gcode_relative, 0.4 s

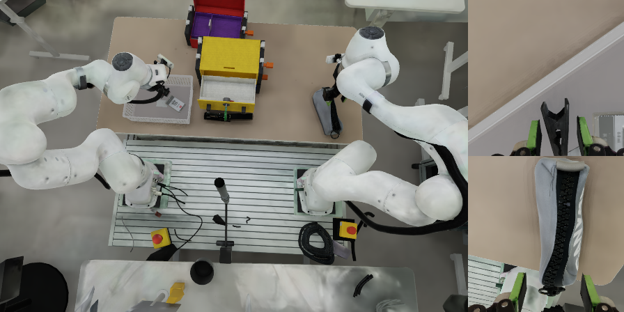R 297 -418 146, -17 -4 -98, 26 -97 -1, 55. L 370 324 24, 18 -11 -98, -52 -85 0, 36. Camera -173 -29 1164, 22 1 -98, 4 -100 0

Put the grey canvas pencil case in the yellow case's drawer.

T1 G91 G1 X0.0 Y0.0 Z0.0 A0.0 B0.0 C0.0 S54.5
T2 G91 G1 X0.3 Y0.0 Z44.0 A-0.1 B0.0 C-0.1 S36.1
